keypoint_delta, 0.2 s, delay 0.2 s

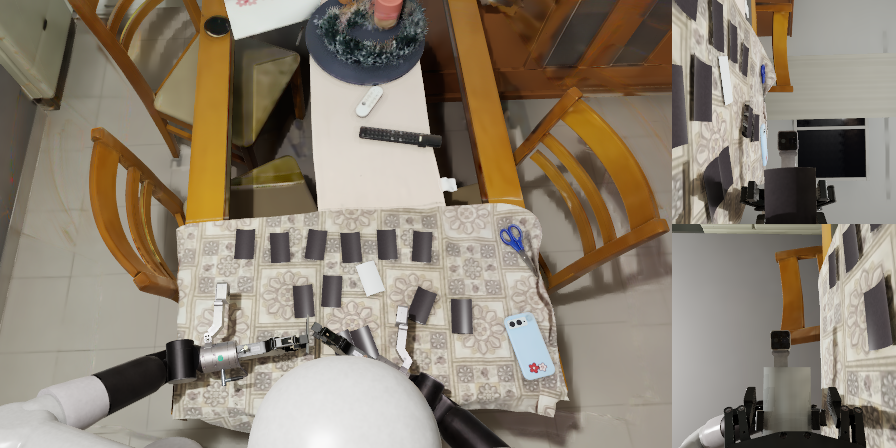R -37 1131 217, -85 1 53, 1 100 0, 68. L -76 1127 195, 98 4 18, 4 -100 0, 49. Camera 1243, 0 92 38, 100 0 0

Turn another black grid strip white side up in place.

R488501504502493500499502500 L502506501497498499502486499
